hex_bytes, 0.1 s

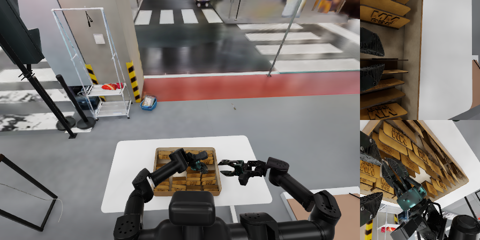R 252 1020 537, -74 59 33, -38 -76 52, 49. L 188 1165 596, 64 77 4, 6 0 -100, 14. Camera 1249, -1 72 69, 100 1 0

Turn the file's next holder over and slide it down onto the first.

8037FF7FD80080080079E7F87FE800800800800FFF
